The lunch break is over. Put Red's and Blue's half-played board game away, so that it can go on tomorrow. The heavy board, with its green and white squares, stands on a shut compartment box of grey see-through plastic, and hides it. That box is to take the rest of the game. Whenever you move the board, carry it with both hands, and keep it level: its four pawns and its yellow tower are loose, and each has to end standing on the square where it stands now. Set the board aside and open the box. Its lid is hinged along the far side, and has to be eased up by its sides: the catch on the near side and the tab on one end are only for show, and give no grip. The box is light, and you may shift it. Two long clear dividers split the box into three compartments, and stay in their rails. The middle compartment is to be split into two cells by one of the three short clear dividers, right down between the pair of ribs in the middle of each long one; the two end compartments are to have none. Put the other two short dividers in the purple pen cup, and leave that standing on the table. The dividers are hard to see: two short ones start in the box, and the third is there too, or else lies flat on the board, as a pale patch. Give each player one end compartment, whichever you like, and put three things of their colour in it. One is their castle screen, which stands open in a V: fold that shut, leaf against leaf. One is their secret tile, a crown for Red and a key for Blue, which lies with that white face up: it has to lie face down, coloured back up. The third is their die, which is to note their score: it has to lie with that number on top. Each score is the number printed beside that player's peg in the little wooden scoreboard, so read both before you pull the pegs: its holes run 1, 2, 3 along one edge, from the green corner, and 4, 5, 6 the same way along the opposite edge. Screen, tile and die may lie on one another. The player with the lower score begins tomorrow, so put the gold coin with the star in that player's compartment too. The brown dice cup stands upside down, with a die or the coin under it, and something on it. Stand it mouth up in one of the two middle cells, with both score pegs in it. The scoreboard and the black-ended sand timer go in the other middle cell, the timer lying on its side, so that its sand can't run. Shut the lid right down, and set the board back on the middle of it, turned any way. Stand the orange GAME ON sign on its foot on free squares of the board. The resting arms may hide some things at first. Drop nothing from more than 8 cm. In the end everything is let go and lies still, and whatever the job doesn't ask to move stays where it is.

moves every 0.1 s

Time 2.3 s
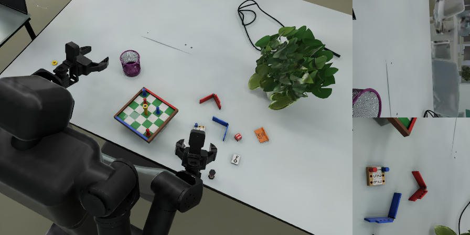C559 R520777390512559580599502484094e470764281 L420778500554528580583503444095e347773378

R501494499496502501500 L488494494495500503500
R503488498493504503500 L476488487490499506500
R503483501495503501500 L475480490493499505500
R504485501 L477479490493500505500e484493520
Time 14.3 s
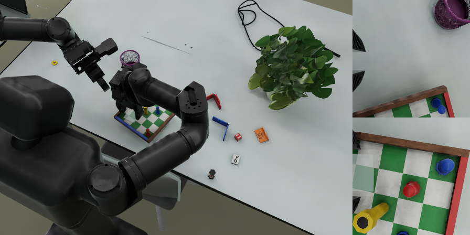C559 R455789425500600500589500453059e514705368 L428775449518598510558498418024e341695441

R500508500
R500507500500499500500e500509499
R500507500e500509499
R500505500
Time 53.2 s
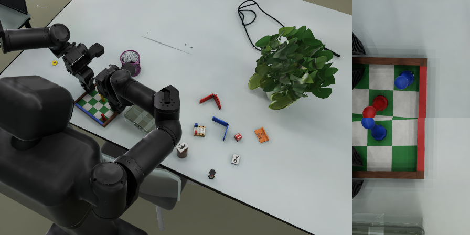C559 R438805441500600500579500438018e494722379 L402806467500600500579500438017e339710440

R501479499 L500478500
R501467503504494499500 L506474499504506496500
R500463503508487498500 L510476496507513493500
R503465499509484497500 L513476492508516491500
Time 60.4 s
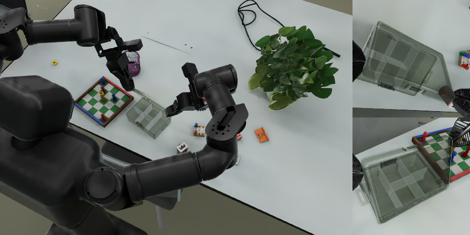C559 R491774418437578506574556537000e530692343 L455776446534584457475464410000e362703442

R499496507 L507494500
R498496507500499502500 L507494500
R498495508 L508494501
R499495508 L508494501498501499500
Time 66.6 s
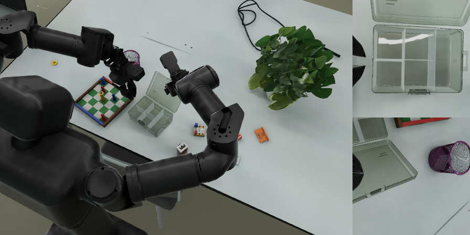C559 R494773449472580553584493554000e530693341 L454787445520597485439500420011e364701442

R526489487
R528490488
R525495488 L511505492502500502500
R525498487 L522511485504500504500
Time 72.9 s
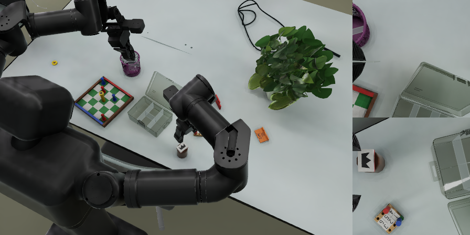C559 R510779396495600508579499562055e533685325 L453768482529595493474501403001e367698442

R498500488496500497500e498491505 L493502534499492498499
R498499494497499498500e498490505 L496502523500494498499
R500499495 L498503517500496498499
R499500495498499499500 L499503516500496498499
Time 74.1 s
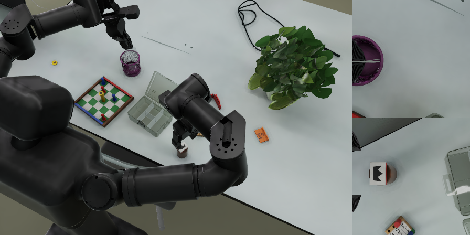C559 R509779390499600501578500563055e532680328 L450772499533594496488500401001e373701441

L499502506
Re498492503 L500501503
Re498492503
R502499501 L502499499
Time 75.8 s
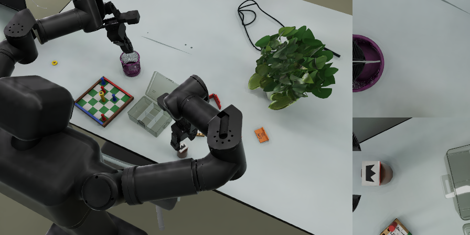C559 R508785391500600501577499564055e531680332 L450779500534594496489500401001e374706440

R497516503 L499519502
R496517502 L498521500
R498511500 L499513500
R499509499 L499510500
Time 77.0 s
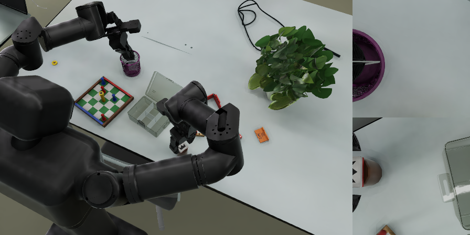C559 R507795392500600501577499564055e531685337 L450791500534594496489500401001e377711439

R500503499 L499502501
R500501499
hold
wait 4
R499500499499500500476 L499501500500499500514
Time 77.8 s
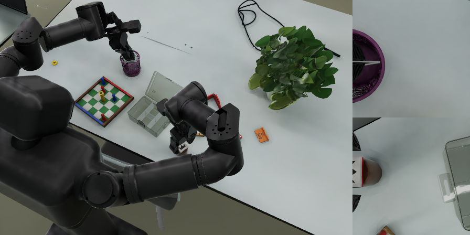C559 R507795392500600501577499564053e531685337 L450791500534594496489500401002e377712439

R499500499499500500476 L499501500500499500508
R500500500500500500481 L500500499499500500506
R501500500500500500492
R501500500500500500493
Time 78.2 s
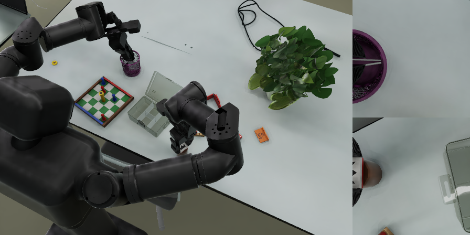C559 R506795392500600500577500564039e531685337 L449792500534594496490500401008e377711439

R500500500500500500493
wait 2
R496486505505500502490 L501479500
R493472510509499503490 L500457500
R488470519515499505490 L505458492494500497500
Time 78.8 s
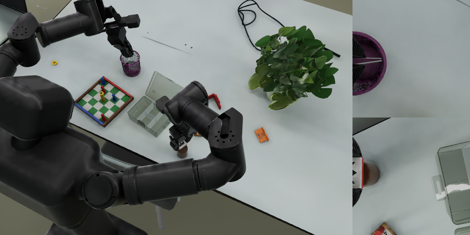C559 R504789395497600509577497564039e532684331 L450782499534594493489497401008e376708440

R484477523518499506490 L507474481486499494500
R484481521518499507490 L507486478483498494500
R483481521518499507490 L507485479483498494500
R483481520518500507490 L507486477483498493500
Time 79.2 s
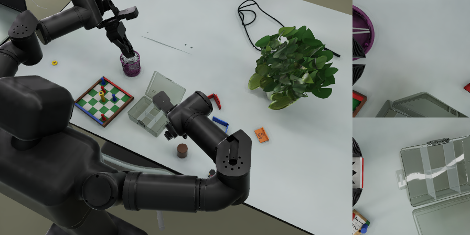C559 R498781404487593534577488563039e534688317 L453775489542586472490474404008e378706439

R483481520518499506490 L506486478483498493500
R483481520518499506490 L506487478483498494500
R483482520518499507490 L507486477483498494500
R484483519518499507490 L507486476482499494500
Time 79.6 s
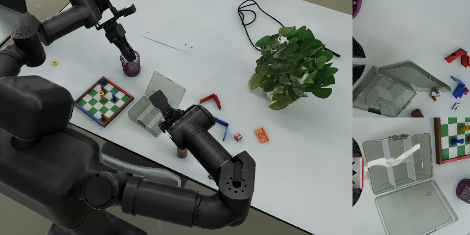C559 R491773413479579558577478559039e534693307 L455769479550572452488451413008e381707438

R484484517517500507490 L506487478483499494500
R483484517517500507490 L507488478483498494500
R484484517517499507490 L506487477482498494500
R484485517517499507490 L507486476482498494500
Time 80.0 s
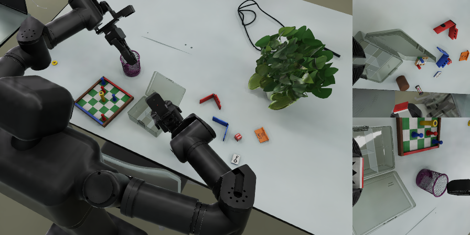C559 R484765421471558576579470553039e533697302 L458763469557553437484432428008e384709437

R485485518517500507490 L507486477482498494500
R485486517516500507490 L506486477483499494500
R485486518516499507490 L507487477483498494500
R485487518516499507490 L506486476482499493500
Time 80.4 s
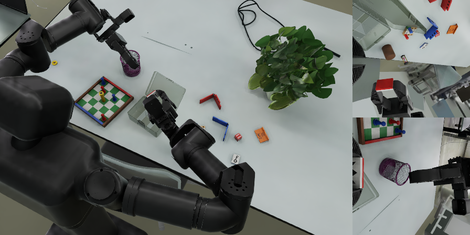C559 R477757429465533588582466545039e534699307 L461756460562531428479418447008e382712437

R485487518517499506490 L506486476482499493500
R491495509509500503490 L504492485489499497500
R493496508507500503490 L502493488491500497500
R492489512511500504490 L504490486490499496500
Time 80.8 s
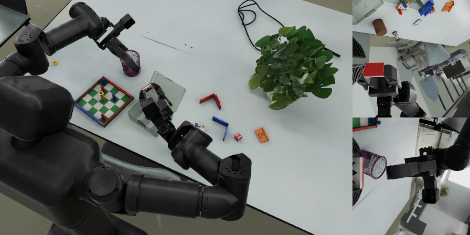C559 R473752434464515592584464540039e534702315 L463752453564513425474411462008e380715437

R490491512510499504490 L503492485489499496500
R495497507505499502490 L501495492494500498500
R496496506505500502490 L501497493495500498500
R497493507506500502490 L502495492494500498500
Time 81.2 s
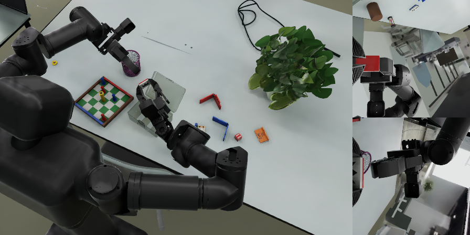C559 R470750437462505593585463537039e534704322 L463750449565503424471409471008e377718437

R495494506505499502490 L502496492494500498500
R497495506505500501490 L501496495496499498500
R497496505504500501490 L501497495496499499500
R497496504504500502490 L500497496496500499500
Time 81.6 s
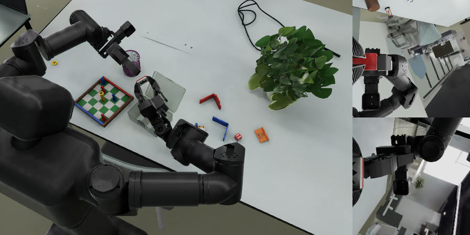C559 R469748439462498592586463535039e534706326 L464748447566497425470408477008e376720437

R497496504504500502490 L501497495497500498500
R497497505504500501490 L502496495496500498500
R499497504 L500498496e498498501
R500498502 Le498496502
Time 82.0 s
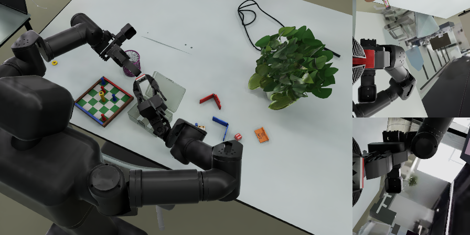C559 R468747441462494592587463533039e533708328 L465747445565492425467407482008e375721437

L499502501
hold
hold
hold
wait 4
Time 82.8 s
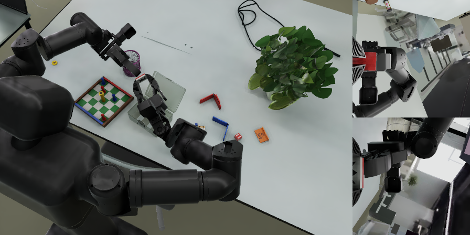C559 R468747441462494592587463533039e533708328 L464747445565493425468407481008e375720437

L500500500500500500532
L500500500500500500532
L500500500500500500524
L500500500500500500509
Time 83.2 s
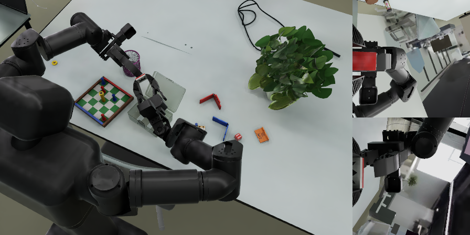C559 R468747441462494592587463533039e533708328 L464747445565493425468407481038e375720437

hold
hold
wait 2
L503500496
L506499493
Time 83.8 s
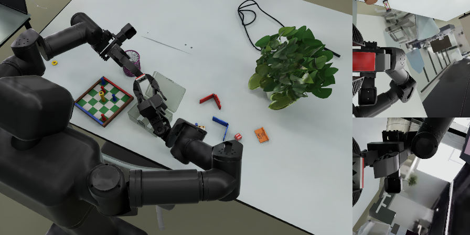C559 R468747441462494592587463533039e533708328 L466747444565493425468407481039e375720437

L506499492
L504500493
L503501494
L503500495
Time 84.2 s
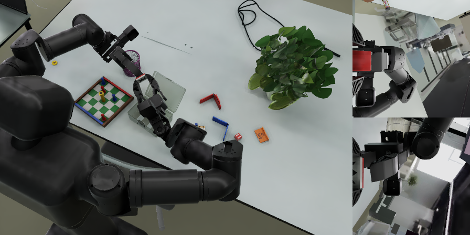C559 R468747441462494592587463533039e533708328 L468747442565493425468407481039e375721437

L503500495
L504500495
L502501496
L501501497
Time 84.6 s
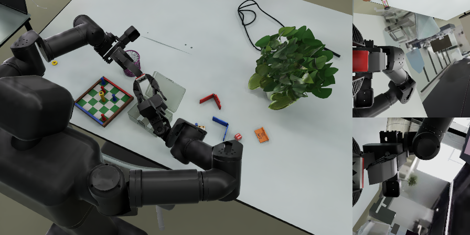C559 R468747441462494592587463533039e533708328 L469747440565493425468407481039e375721437

L500501498
hold
hold
L500501500500500500480
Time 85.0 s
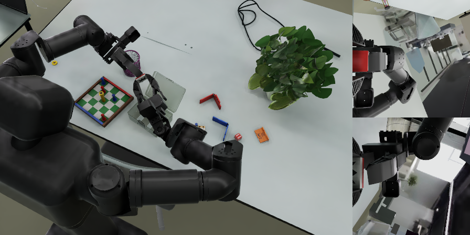C559 R468747441462494592587463533039e533708328 L469747440565493425468407481037e375721437

L500501500500500500480
L500500500500500500484
L500500500500500500492
L500500500500500500492
L500500500500500500492
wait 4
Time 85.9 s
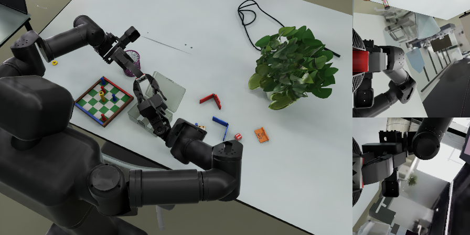C559 R468747441462494592587463533039e533708328 L469747440565493425468407481027e375721437

R500501500500500500514
R500501500500500500512
R500500499500500500510
hold
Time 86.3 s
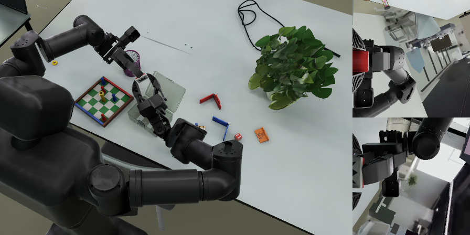C559 R468747441462494592587463533050e533708328 L469747440565493425468407481027e375721437

hold
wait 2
R504502488 L495501506
R509502477 L491501513
R519509476495503502500 L497506508507501501490
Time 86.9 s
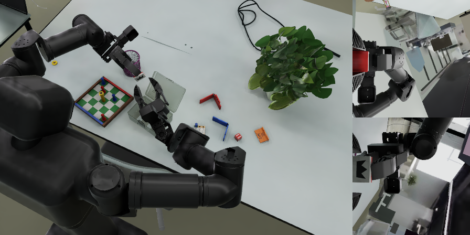C559 R471747435463494593587463533050e534707322 L467748442565494424468408480027e375721437

R526514480490506503500 L504511498513503501490
R522512486491506502500 L505509493511504500490
R521511486492506503500 L505510493511505501490
R525513484491507503500 L506512493513505501490
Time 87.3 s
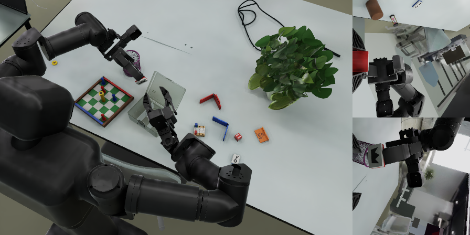C559 R481752429472505596591471529050e534705310 L469753441561508421468412466027e376719437

R523513485492506502500 L506509493511504500490
R521511485492506503500 L504510493511504501490
R525514484490507503500 L505512493514505501490
R522512486492506503500 L504509495512505500490
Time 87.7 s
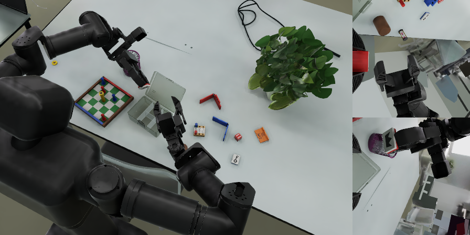C559 R491758423480517597595478523050e532704298 L471758438556522420466418454027e377718437

R522510486492506503500 L504509494511504500490
R526514483490507503500 L505512493513504501490
R523510486492506502500 L504509494511504501490
R522509487493506502500 L504509494512505500490
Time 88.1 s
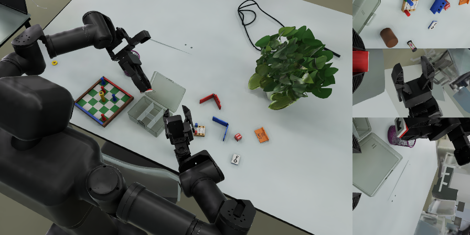C559 R501763416488528595597484517050e528704287 L472763435551536422464426443027e377717438

R525511485491507503500 L505512493514505500490
R522510486492506503500 L504509493511504501490
R522508487493506502500 L504510495511504501490
R526512485491507502500 L505512495513505501490
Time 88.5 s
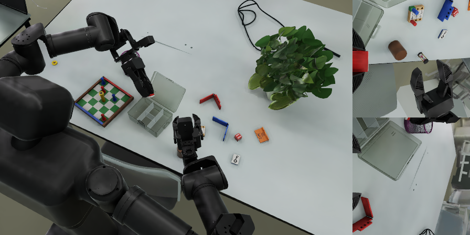C559 R511768410496540591599489509050e524704279 L474768433546550427461437433027e377716438

R523510487492506502500 L505509493511505500490
R522508487493506503500 L505509493511505500490
R525511485491507503500 L505512494513505501490
R523510487492506502500 L505510493511504501490
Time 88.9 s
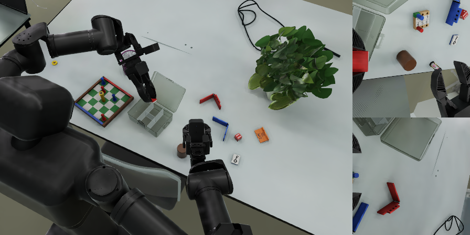C559 R520773404503551586600494501050e521704275 L476773431541562433457448426027e378714438

R524509487492506502500 L505509493512504500490
R527512484491507503500 L504512494514505501490
R524509487493506502500 L503509493511505501490
R524510487492506502500 L504510493511505501490
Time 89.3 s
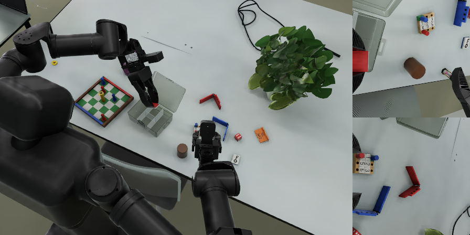C559 R530778398508562578600497492050e520703273 L478777428537573442454461421027e379713438

R527512484491507503500 L505512494513505501490
R525509487493506502500 L505509493511505500490
R525510486492507502500 L505510493511505500490
R527513484490507502500 L505512494513504501490
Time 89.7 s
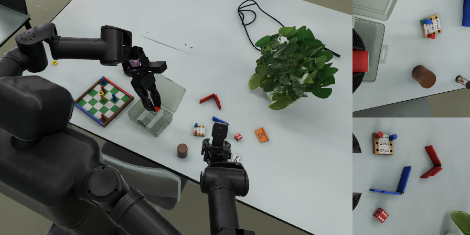C559 R540784391512572569598500483050e521703274 L480782426533582454449474418027e381712437

R524509488492506501500 L504509492511504501490
R524509487492506502500 L504509493511505501490
R524511486492506503500 L504511495512505501490
R524510488493506502500 L505510493511505500490
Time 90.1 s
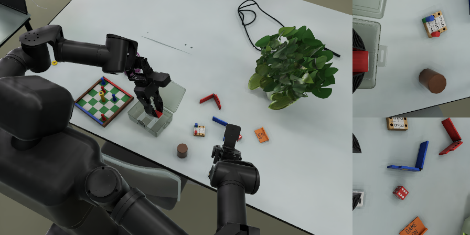C559 R549788385516580558597500474050e523702277 L482787424530589466444487418027e384711436

R514505493496504501500 L502505497506502500490
R511504495497503501500 L501504497505502501490
R511505494496503501500 L503504498506502500490
R512505494496503501500 L503504496506503500490
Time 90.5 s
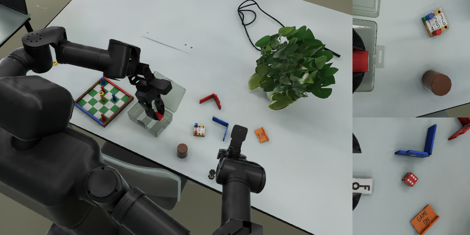C559 R554790382517583553595500469050e524702279 L483789423528592472442494419027e386711435

R510503495497502501500 L501504498504502500490
R508503496497502501500 L502503498504501500490e503504498
R506502497 L502502499503501500490
R506502498498501500500 L502502496502502500490
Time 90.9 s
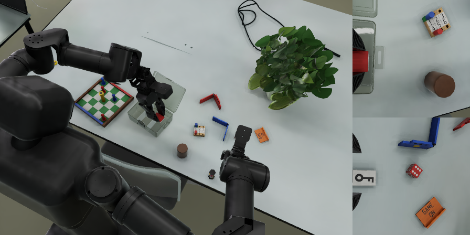C559 R557792381517585549594500467050e525702280 L483790422528593476441497419027e387712435

R505502497 L501502498
R505501498499501501500 L501502498503501501490
R505502497498502501500 L501502499503501500490
R503501499
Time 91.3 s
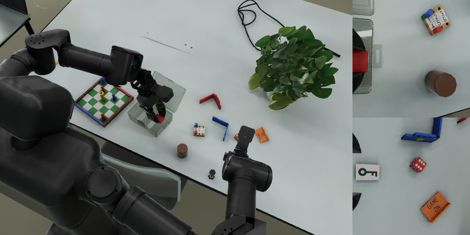C559 R559793379518587547594500465050e526702281 L484791421527594479440499420027e388712434

hold
hold
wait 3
R501509506500500500494 L499511501
R502517510500500500494 L499521501500499500490
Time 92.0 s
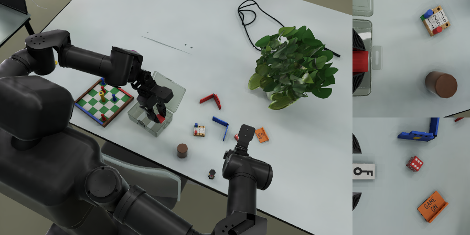C559 R560794382518586547594500465048e527702284 L484793422528594479439501420027e388713434

R500515505500499501495 L497519500
R500515503 L498516499
R501515506 L501515499
R499516505 L499517499
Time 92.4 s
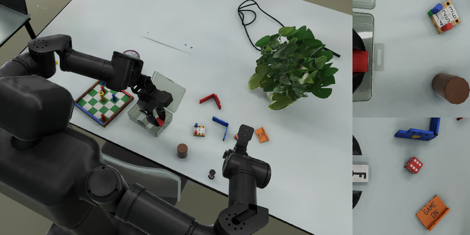C559 R560799385517586548594500466045e529702288 L483800422528594479440500420027e388717433

R500510501 L500510499
R500509500 L500509499
R501510501 L501509499
R500510500 L499509499
